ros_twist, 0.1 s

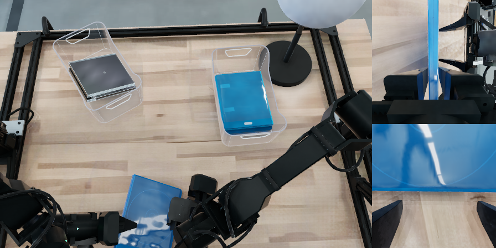R -203 -7 20, 10 46 -88, 97 -23 0, 71. L -218 114 74, 7 -84 -53, -14 -54 83, 14. Camera -309 -14 808, 41 -1 -91, -4 -100 -1

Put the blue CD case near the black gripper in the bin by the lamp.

right_twist: {linear: {x: -0.008, y: -0.052, z: 0.107}, angular: {x: 0.00, y: 0.00, z: 0.00}}
right_gripper: {position: 0.070}
left_twist: {linear: {x: -0.001, y: -0.001, z: 0.107}, angular: {x: 0.01, y: -0.01, z: 0.03}}
left_gripper: {position: 0.000}
